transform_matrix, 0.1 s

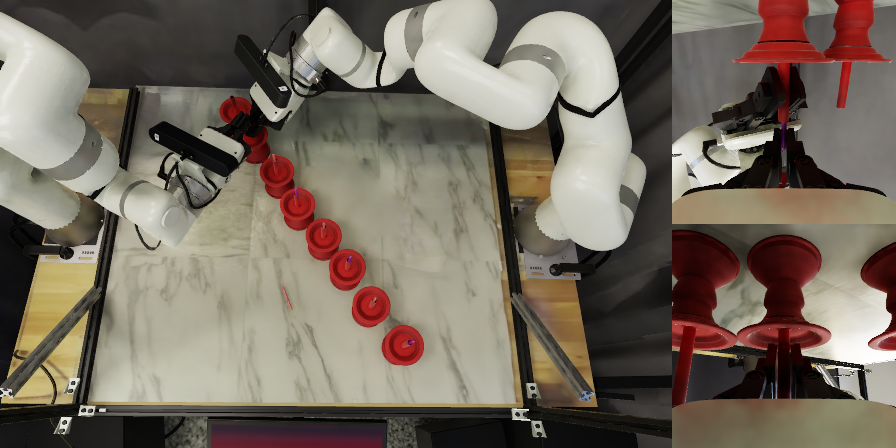R 196 143 97, -46 64 -62, -81 -58 0, 11. L 185 150 148, 89 -46 0, 46 89 0, 4. Camera -341 -27 947, 35 -3 -94, 1 -100 3
right matrix: 0.356 -0.815 -0.458 0.196 -0.502 -0.580 0.641 0.143 -0.788 0.002 -0.616 0.097; gripper: 0.011
left matrix: 0.003 0.462 0.887 0.185 -0.005 0.887 -0.462 0.150 -1.000 -0.003 0.005 0.148; gripper: 0.004

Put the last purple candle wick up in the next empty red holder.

right matrix: 0.355 -0.815 -0.458 0.196 -0.503 -0.579 0.642 0.143 -0.788 0.002 -0.615 0.097; gripper: 0.008
left matrix: 0.003 0.462 0.887 0.185 -0.003 0.887 -0.462 0.150 -1.000 -0.002 0.004 0.143; gripper: 0.003
